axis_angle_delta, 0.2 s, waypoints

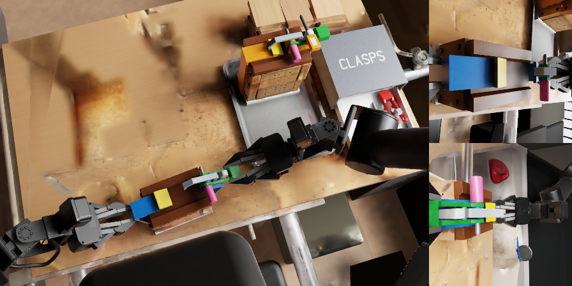R 308 -134 90, -9 98 -18, 100 8 -2, 26. L 284 102 74, 8 -79 -60, -99 -10 0, 18. Camera 118 -40 932, 30 -8 -95, -27 -96 0

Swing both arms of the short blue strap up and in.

right position: 0.0 0.0 0.0; gripper: 0.0
left position: 0.0 -0.9 0.3; rotation: -0.98 -0.17 -0.08 0.3; gripper: 1.7
